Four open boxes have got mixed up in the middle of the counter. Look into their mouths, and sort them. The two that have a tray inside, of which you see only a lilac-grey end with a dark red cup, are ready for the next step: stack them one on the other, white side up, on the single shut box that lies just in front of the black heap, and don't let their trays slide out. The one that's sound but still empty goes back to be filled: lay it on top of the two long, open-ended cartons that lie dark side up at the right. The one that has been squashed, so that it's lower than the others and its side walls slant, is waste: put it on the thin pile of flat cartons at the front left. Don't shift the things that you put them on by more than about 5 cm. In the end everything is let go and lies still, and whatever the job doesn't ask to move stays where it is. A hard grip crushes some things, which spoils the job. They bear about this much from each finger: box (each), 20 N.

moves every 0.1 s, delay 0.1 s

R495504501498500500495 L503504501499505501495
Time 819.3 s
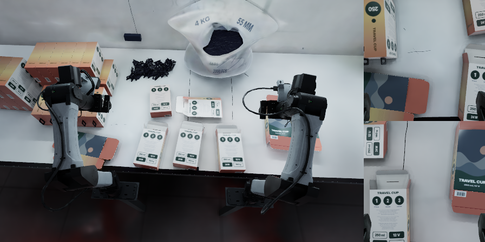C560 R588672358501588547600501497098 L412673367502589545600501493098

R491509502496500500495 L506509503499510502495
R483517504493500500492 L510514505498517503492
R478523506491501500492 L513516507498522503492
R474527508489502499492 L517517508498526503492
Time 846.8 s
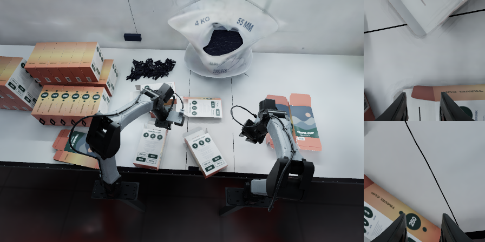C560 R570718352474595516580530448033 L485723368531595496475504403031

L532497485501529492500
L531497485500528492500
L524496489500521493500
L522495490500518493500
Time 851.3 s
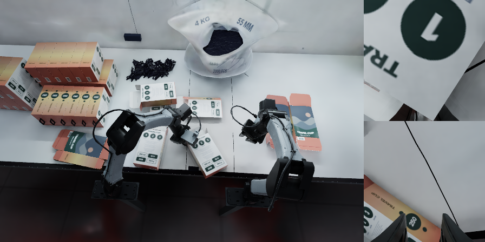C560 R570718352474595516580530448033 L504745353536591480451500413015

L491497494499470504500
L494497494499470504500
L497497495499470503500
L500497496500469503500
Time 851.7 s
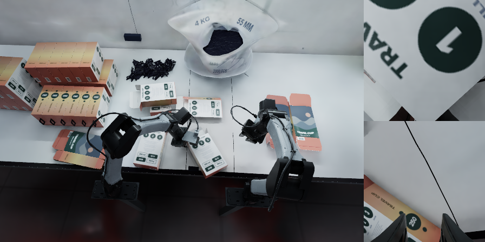C560 R570718352474595516580530448033 L505745352539592490478499402015

L500497498500469503500
L500497499500468502500
L501497501500468501500
L498496502500476501495
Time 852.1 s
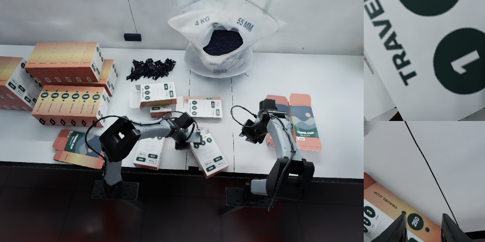C560 R570718352474595516580530448033 L507746351538592499501499400015

L495496502501484501495
L494495502502490500495
L494495501502494500495
L494495501502496500495
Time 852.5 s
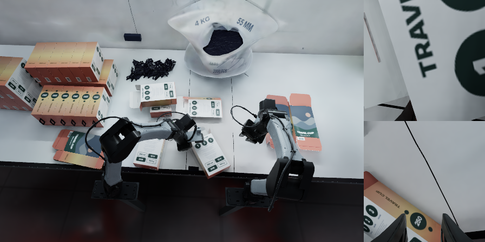C560 R570718352474595516580530448033 L507746351537593504515498401007

L494495500502497500495
L496496500502498500500
L497496501
L499496503
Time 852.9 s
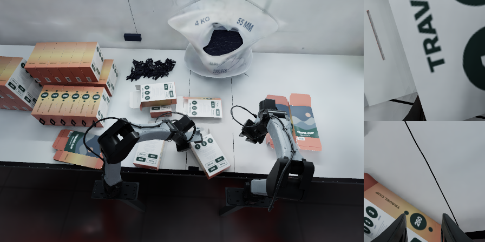C560 R570718352474595516580530448033 L506746350536593505518498402001

L500497503502499500506
L501494503503499499500
L501492503504500498500
L502486504508500497500
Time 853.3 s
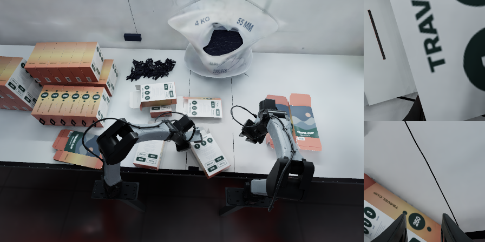C560 R570718352474595516580530448033 L505745351536593508519501402001

L503480505511501496500
L504471503510501496500
L504465502508501497500
L504466501504502498500
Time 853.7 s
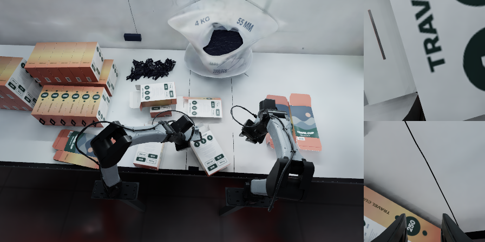C560 R570718352474595516580530448033 L505739353538591518520510403001

L506467502502502498500
L511472505502502496500
L515476507503502494500
L514481505502502495500
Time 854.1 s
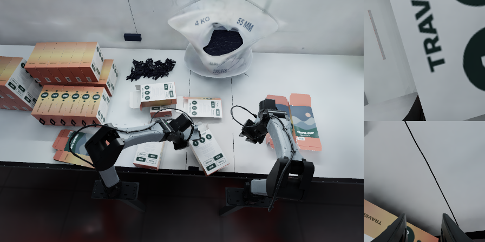C560 R570718352474595516580530448033 L503733352537591519520512403001

L512484504502502496500
L513484504502502495500
L513485504502502495500
L511487503501502496500
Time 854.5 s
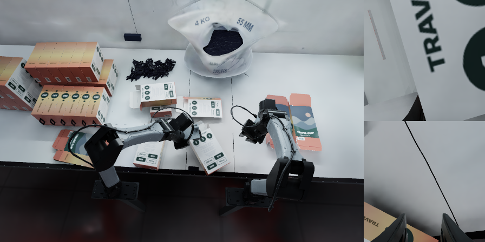C560 R570718352474595516580530448033 L504732353538590520520513403001

L507492501500502497500
L505496499
L502499497
hold
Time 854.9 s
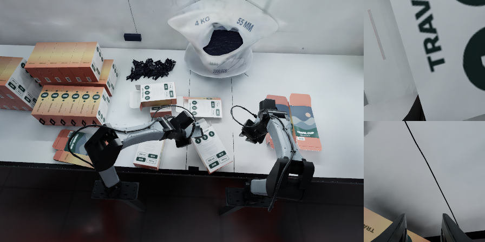C560 R570718352474595516580530448033 L506730353540589520519513403001

hold
hold
hold
hold
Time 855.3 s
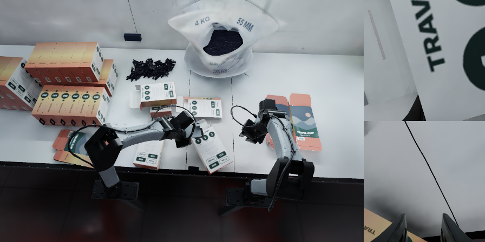C560 R570718352474595516580530448033 L506729353540589519519513403001

L499491501
L498481501
L494471504501497499500
L490465507502494498500
L481465511502490498500
